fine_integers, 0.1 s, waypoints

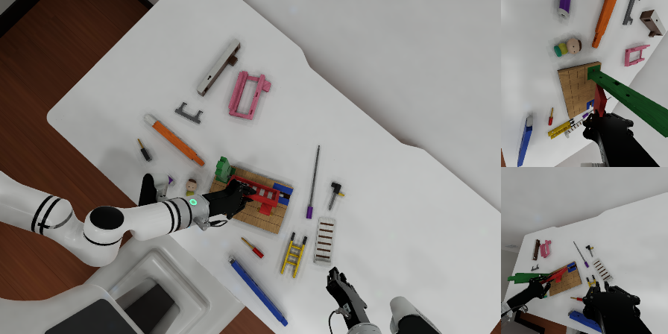R 342 -232 165, 32 37 -87, 7 -93 -37, 17. L 341 8 97, 61 -35 -71, 79 35 50, 14. Camera 319 -14 843, 9 9 -99, 68 -73 0
34208,-23159,16473,-27200,-96,-4702,1680,34145,842,9743,14545,18664,1283,1383

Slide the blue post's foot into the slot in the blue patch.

34187,-23178,16460,-27198,57,-4669,1702,34009,988,9743,14719,18639,1245,0
